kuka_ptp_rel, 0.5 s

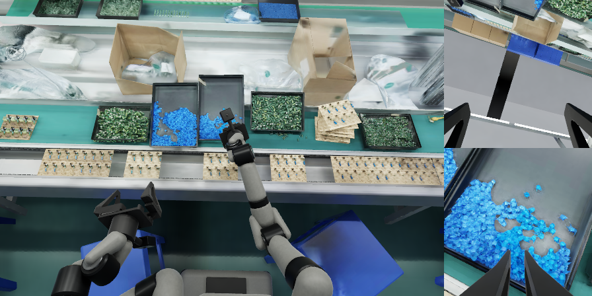R joints -24 -14 -16 -95 -17 71 -16, 649 23 73, 73 27 -63, 43 -89 12, 13. L joints 32 75 126 -135 21 -46 -84, 277 255 380, 93 3 -37, -15 94 -30, 89. Camera 42 46 1064, 47 0 -88, 3 -100 2

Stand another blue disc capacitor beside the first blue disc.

R: PTP_REL {A1 6.24, A2 -13.11, A3 4.80, A4 5.30, A5 -2.67, A6 -5.84, A7 12.43}
R: GRIP(12.6)
L: GRIP(89.3)
